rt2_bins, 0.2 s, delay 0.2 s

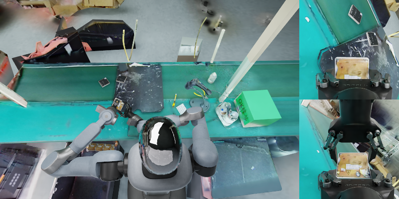R 484 255 124, 74 62 -24, 62 -49 61, 80. L 496 279 132, 69 -3 -72, 61 -49 62, 80. Camera -97 29 1230, 49 -1 -87, -5 -100 -2

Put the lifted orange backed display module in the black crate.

0 128 128 128 128 128 128 1 129 129 129 128 127 129 90
